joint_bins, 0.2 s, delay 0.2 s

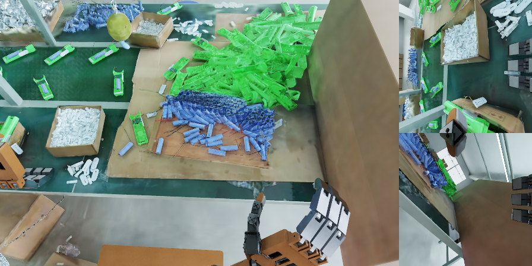R joints 99 -82 -140 -58 -115 128 151, 327 -425 158, 94 3 -34, -3 100 0, 114, tips -129 -30 147, -226 -162 111, -204 -195 108, -176 -221 96. L joints -34 59 -127 87 -137 -78 -30, 493 473 133, 96 15 -23, -5 -73 -68, 114, tips -133 41 141, -207 170 111, -182 201 110, -152 224 99. Camera 65 -226 884, 56 5 -83, 5 -100 -3

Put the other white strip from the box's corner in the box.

128 128 128 128 128 128 128 255 128 128 128 128 128 128 128 128 128 128 128 128 129 129 128 125 128 128 129 239 128 128 128 128 128 128 128 128 128 128 128 128
